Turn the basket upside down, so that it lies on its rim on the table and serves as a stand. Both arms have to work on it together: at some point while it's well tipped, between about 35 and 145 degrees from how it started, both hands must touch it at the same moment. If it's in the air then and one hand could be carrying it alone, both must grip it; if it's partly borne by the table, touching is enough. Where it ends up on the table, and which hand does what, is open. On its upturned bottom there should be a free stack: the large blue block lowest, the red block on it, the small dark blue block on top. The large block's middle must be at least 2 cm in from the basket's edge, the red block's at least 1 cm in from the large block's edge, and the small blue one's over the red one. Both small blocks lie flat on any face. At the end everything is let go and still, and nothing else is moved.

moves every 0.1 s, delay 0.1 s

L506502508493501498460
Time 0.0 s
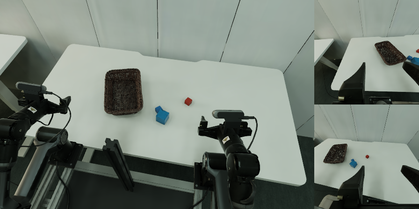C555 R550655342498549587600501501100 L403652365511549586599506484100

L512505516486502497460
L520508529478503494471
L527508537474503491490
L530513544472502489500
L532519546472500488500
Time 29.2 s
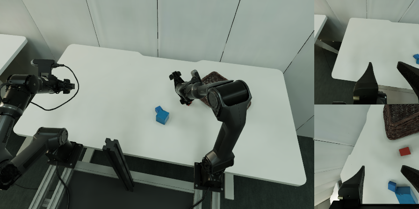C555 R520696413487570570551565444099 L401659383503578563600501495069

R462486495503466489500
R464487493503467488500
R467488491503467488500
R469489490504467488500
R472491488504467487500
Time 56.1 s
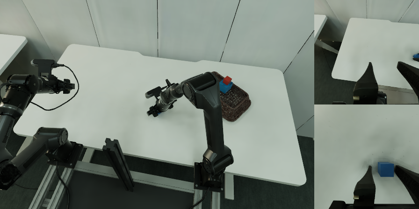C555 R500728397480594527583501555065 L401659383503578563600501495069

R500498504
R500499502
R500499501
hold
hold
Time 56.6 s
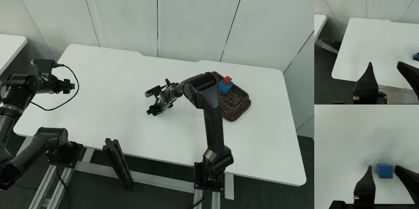C555 R499727397480594528583501555065 L401659383503578563600501495069

R500500500500500500460
R500500500500500500460
R500500500500500500460
R500500500500500500469
R500500500500500500472
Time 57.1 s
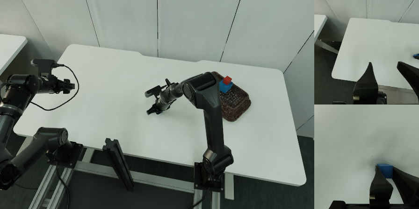C555 R499727398480594528583501555029 L401659383503578563600501495069

R500500500500500500472
R500500500500500500472
R501486500
R502472501500501500490
R515457511499509500490
R528450521498517501490
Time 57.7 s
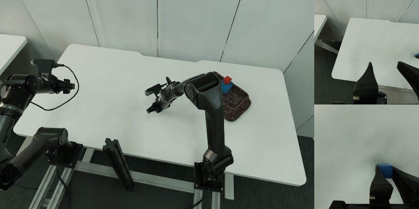C555 R500721399481594529584500555029 L401659383503578563600501495069

R543453527497524501490
R551457527496528501490
R556462524496530501490
R559465522497531501490
R563467519497531500490
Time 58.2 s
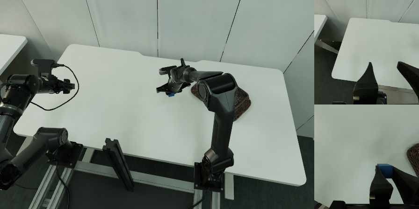C555 R519703412491594532598503519029 L401659383503578563600501495069

R565467516498531500490
R566468511498531499490
R567469508499531499490
R568470504499532499490
R569471501499532500490
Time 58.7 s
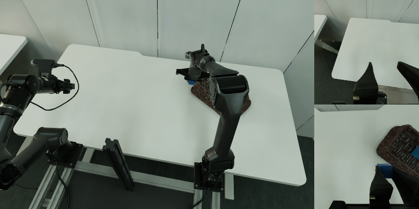C555 R546690420506594532597502475029 L401659383503578563600501495069

R570473496500532500490
R571475492500532499490
R564481490500530499490
R557486489500527499490
R542495491500519499490
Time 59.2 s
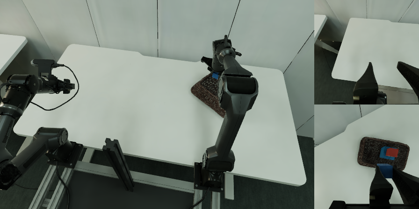C555 R573681420520594528577502436029 L401659383503578563600501495069

R530504494499513499490
R516506496499507500490
R507505497498503500490
R503502498
R502501499
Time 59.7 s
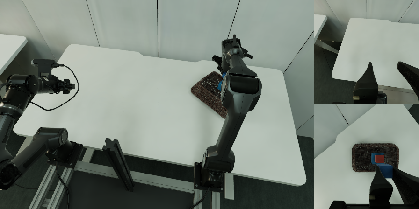C555 R580682419524594526569502428029 L401659383503578563600501495069

R501501498
R501502497
R501502497
R501501498
R501501498
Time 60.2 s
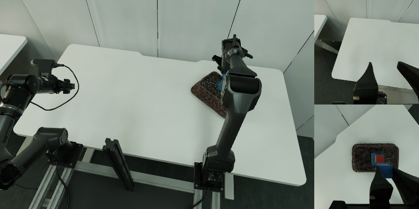C555 R580682419524594525569502428029 L401659383503578563600501495069

hold
hold
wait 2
R507503506
R514505512
R515509513
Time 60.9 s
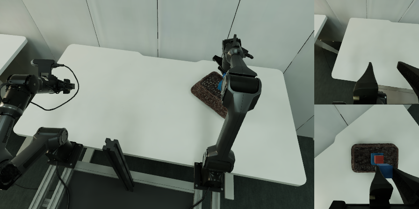C555 R582683419524594524568501427029 L401659383503578563600501495069

R512512511
R505513507
R500512506
R498509505
R498509503
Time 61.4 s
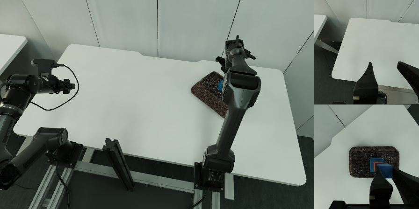C555 R586687422525594524568500427029 L401659383503578563600501495069

R498508501
R498506501
R498504501
R498503501
R498503501
R498503501
R498503500
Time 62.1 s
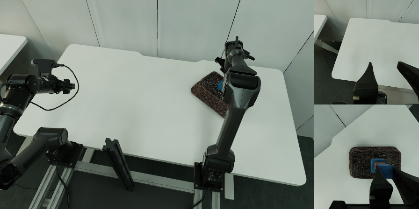C555 R586688423524594524569501427029 L401659383503578563600501495069

R498502500
hold
hold
hold
R499500500501500500540
R499500500501500500540
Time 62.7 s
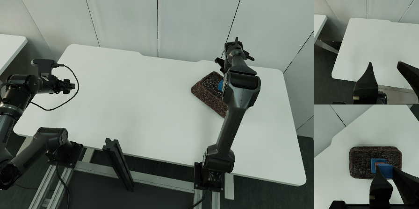C555 R586689423524594524569501428035 L401659383503578563600501495069

R499500500500500500540
R500498500500501500540
R500498500500501500529
R501498500500500500514
R501498500
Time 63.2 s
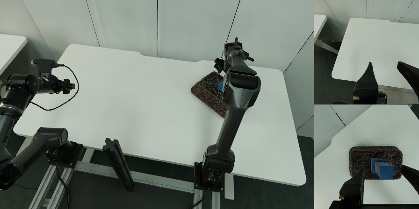C555 R586690422524594524569501427099 L401659383503578563600501495069

hold
hold
hold
R498486498
R496475496
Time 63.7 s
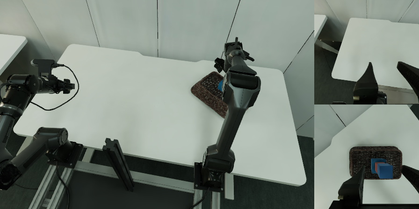C555 R586689422524594524568501427099 L401659383503578563600501495069

R499457491502500500500
R503446488504500499500
R515453475504502499500
R527464464504503499500
R536482452503505499500
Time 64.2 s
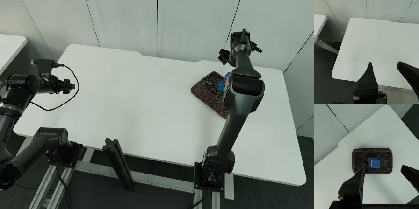C555 R589670416526592529567505426099 L401659383503578563600501495069

R537495446501505499500
R531503451501505499500
R526506458501504498500
R518507469501503498500
R513507477
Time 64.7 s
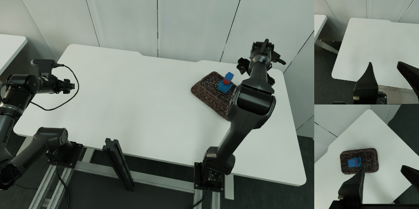C555 R602669396530592527561504421099 L401659383503578563600501495069

R507504488
R503503495
R501502499
hold
hold
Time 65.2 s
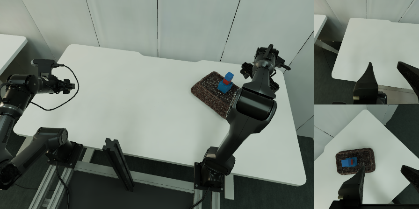C555 R604669393530591527560504420099 L401659383503578563600501495069

hold
hold
hold
hold
hold
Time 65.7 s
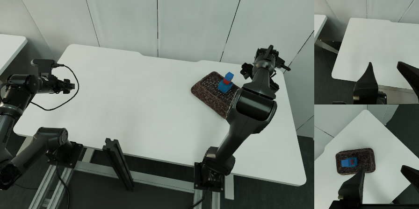C555 R604670393530591528561504421099 L401659383503578563600501495069

hold
hold
hold
hold
hold
